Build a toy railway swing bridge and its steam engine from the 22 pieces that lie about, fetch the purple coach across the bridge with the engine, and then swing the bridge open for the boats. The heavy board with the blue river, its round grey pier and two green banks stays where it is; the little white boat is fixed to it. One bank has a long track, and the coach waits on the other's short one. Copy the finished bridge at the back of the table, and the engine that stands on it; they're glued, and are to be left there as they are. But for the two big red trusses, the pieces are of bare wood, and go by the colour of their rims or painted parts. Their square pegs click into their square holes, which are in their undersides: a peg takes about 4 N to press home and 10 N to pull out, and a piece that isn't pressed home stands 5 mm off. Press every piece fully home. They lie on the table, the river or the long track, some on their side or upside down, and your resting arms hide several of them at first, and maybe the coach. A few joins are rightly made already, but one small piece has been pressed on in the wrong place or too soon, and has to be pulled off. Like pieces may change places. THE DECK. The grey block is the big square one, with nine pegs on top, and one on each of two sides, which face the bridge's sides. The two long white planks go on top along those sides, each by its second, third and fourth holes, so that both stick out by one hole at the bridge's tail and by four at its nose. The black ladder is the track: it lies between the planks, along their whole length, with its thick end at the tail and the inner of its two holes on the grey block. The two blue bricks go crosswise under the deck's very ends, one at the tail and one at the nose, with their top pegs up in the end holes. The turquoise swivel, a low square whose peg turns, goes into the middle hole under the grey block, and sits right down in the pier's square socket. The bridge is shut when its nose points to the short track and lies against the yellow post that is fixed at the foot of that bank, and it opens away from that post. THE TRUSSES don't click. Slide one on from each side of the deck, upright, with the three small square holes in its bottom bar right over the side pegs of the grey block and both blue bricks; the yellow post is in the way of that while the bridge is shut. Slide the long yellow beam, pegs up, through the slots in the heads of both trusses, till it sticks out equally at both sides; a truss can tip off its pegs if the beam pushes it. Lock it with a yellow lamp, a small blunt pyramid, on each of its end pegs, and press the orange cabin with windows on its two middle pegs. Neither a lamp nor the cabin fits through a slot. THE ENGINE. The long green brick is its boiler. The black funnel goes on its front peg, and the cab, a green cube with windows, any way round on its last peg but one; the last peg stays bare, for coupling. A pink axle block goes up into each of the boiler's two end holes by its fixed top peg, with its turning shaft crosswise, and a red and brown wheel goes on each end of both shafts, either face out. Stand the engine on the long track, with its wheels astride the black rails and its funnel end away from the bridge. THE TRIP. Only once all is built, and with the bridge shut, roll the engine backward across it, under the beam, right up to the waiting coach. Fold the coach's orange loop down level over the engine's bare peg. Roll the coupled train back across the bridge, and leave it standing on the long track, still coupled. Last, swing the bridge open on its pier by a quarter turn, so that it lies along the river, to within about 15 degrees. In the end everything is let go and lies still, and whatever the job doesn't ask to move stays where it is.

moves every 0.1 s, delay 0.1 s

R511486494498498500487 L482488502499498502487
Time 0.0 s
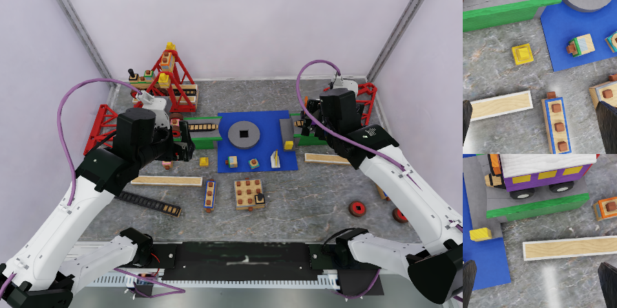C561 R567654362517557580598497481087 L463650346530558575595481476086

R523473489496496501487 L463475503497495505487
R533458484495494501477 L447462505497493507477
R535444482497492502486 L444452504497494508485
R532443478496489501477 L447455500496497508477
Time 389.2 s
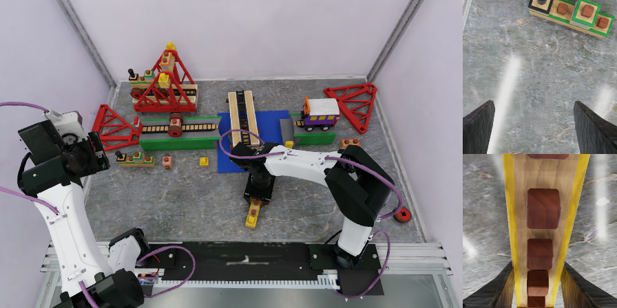C561 R518708320500600500596500472031 L404655336480571568596501528054

R502508498
R502506499
R502505498
R502504498
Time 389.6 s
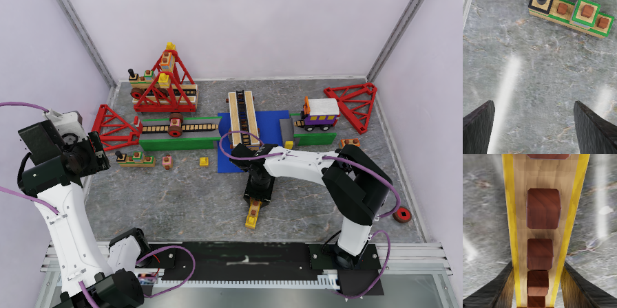C561 R518709320500600500596500472031 L404655336480571568596501528054

R503503498
R503503498
R503503498
R503502498
R503502498
R503502498
R503502498
R503502498 L509503497497507502500
R502502498 L519507495495514505500
R503502498 L527510492493521508500
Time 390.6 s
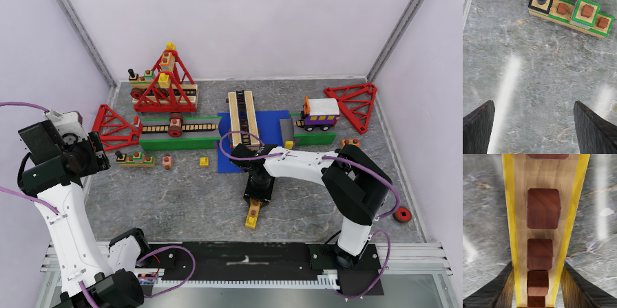C561 R518710320500600500596501472031 L404655336481571568596501526054

R502502498 L531513489491524510500
R503502498 L529517485490524511500
R503502498 L527519484489523511500
R503502498 L525520483489523511500
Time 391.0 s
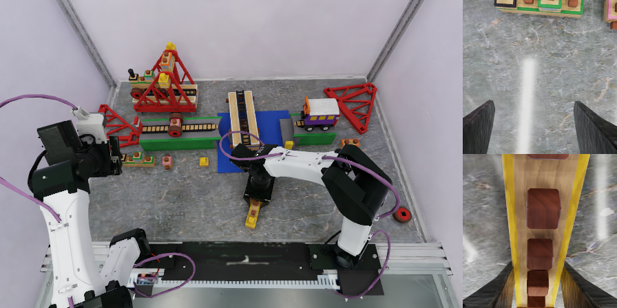C561 R518710320500600500596501472031 L415656335492572569600510501054

R502502498 L524519483489523512500
R502502498 L524519483489523512500
R502502498 L523519483490523513500
R503502498 L522519483490523513500
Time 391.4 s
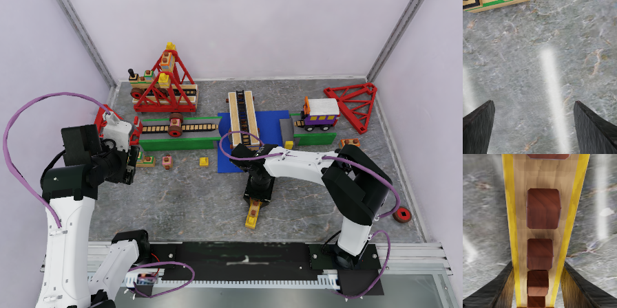C561 R518710320500600500596501472031 L425660332502577564595518475054

R503502498 L521518483491523513500
R503502498 L520517484492522513500
R503502498 L520518485493522514500
R503502498 L519518485493522514500
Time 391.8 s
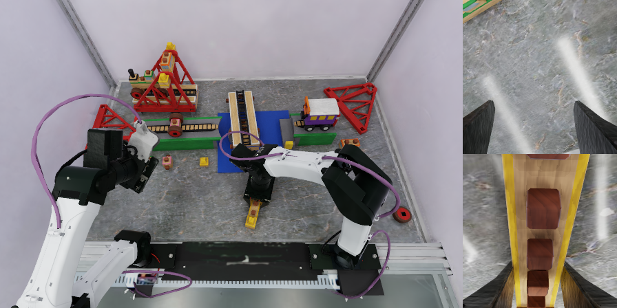C561 R518710320500600500596501472031 L434663329511581558583525450054

R503502498 L518517485494522514500
R503502498 L517517486494522514500
R503502498 L517516486495522514500
R503502498 L517517487495522515500
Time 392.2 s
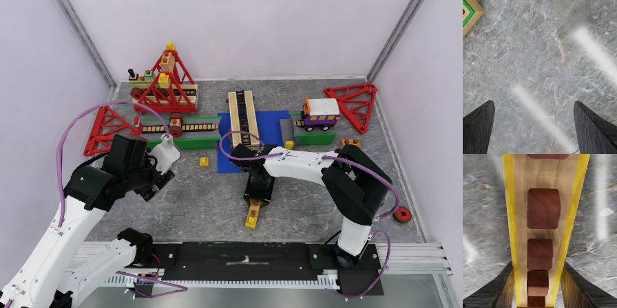C561 R518710320500600500596501472031 L444666326518583552564531430054

R502502498 L516518488495522515500
R502502498 L516518488495522515500
R503502498 L515517489496523515500
R502502498 L516516489497524515500
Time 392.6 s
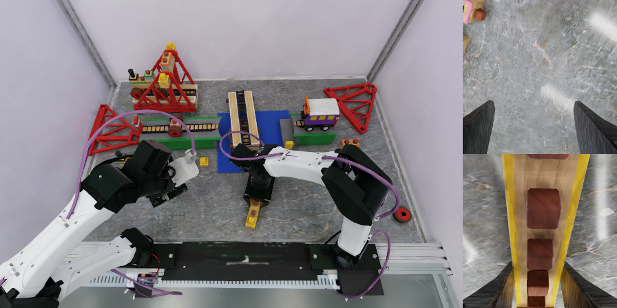C561 R518710320500600500596501472031 L452670323521587545541534415054

R503502498 L516516489498524515500
R503502498 L516516490499524514500
R503502498 L517515491499524514500
R502502498 L518514493500524513500
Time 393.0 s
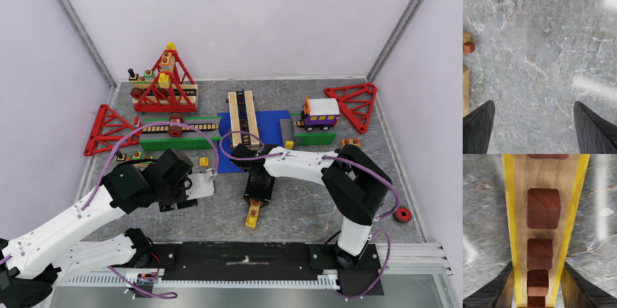C561 R518710320500600500596501472031 L460674319522591536513534407054

R503502498 L520513494501525513500
R503502498 L520512494502525511500
R502502498 L521511495502526511500
R503502498 L521511495502526511500
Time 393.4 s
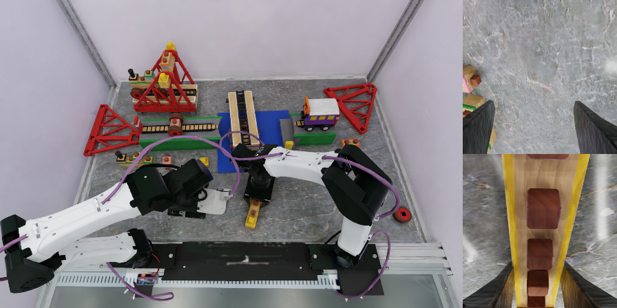C561 R518710320500600500596501472031 L468677316520594529486532406054

R502502498 L522511495502526511500
R503502498 L523510495502527510500
R502502498 L524508495502527509500
R502502498 L525506496503527509500
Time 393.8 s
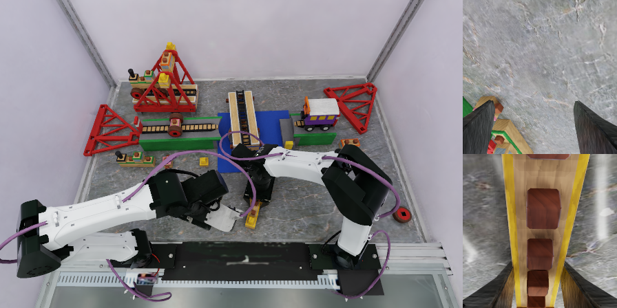C561 R518710320500600500596501472031 L475682313517596524459529414054

R503502498 L526505495503528508500
R503502498 L528503496503528508500
R503502498 L528503496503528507500
R503502498 L528503496503528508500
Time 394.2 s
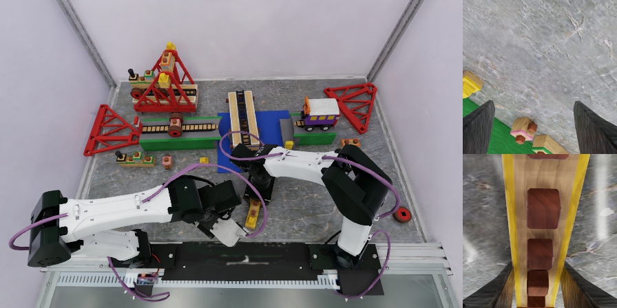C561 R518710320500600500596501472031 L482685311515597521435525428054

R502502498 L527504495503529508500
R502502498 L527504494502529508500
R503502498 L527504494502529508500
R503502498 L527504493502529508500
